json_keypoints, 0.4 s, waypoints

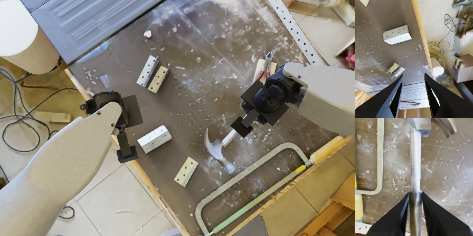R 540 -154 80, -10 14 -99, 86 51 -2, 28. L 609 177 143, 17 0 -99, -3 100 0, 47. Camera 436 85 914, 17 -5 -98, -26 -97 0
{"right": {"points": [551.8, -170.7, 198.6, 519.0, -166.1, 80.8, 560.6, -141.7, 80.0]}, "left": {"points": [589.3, 176.3, 261.1, 608.5, 209.9, 142.7, 610.2, 143.1, 142.9]}}

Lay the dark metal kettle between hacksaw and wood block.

{"right": {"points": [509.8, -189.2, 161.6, 493.6, -171.5, 43.6, 513.0, -166.9, 43.3]}, "left": {"points": [589.3, 176.2, 261.3, 608.5, 210.3, 142.9, 610.2, 142.5, 143.1]}}
